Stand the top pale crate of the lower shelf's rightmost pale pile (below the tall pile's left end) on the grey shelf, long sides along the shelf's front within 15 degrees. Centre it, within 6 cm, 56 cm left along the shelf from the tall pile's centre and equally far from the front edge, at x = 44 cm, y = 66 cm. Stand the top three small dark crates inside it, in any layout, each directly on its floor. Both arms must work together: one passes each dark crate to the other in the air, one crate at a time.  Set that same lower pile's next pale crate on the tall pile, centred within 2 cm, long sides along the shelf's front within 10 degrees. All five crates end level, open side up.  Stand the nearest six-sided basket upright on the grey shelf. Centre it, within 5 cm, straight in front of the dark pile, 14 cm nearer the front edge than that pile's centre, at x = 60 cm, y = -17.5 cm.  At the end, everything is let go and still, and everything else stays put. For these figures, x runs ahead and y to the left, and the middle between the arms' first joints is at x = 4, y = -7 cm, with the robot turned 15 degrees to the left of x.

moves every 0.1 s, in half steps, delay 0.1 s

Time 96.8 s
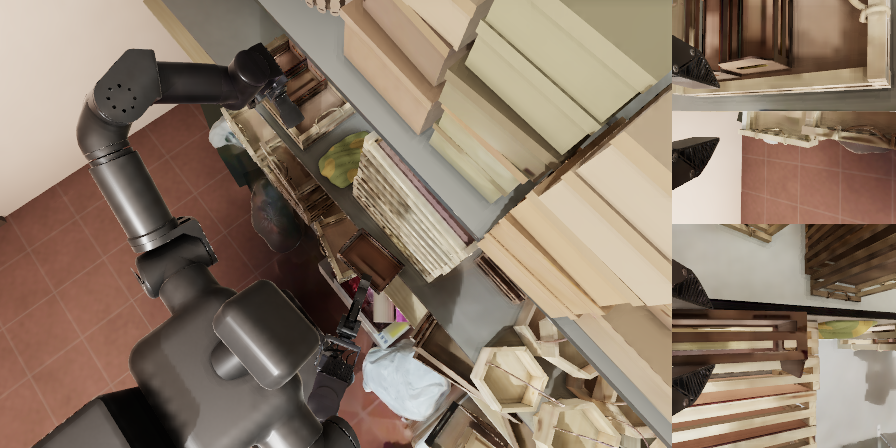C574 R523774293537503593502400503048e497748151 L447749417473590534422501437045e405650348

R496500509
hold
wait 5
L515500494502506501500e507498500
L556498475503522502500e518492499
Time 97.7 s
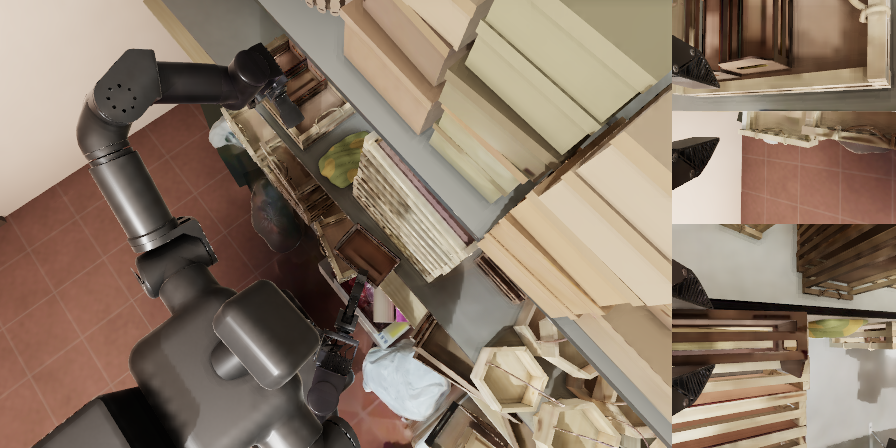C574 R522774296535502594501400502048e498750153 L448749417473590535422501438045e405650348

L612498441505546504500e537484498
L656502402505566504500e551478496
L678512356504582505500e564476495
L680520310502594507500e573478493
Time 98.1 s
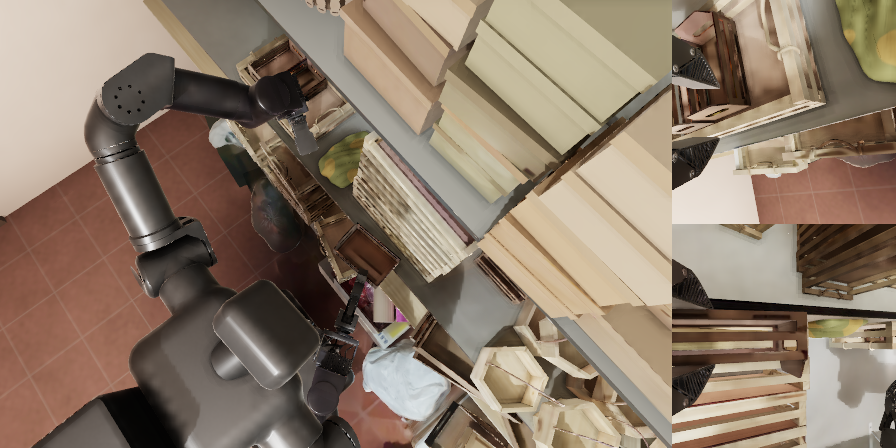C574 R522774296535502594501400502048e498750153 L472748403486588545405501469045e412647347

L662530272501600506500e577480491
L629538249496600505500e578484489
L586540247494592505500e574490488
L545536268492580504500e566496489
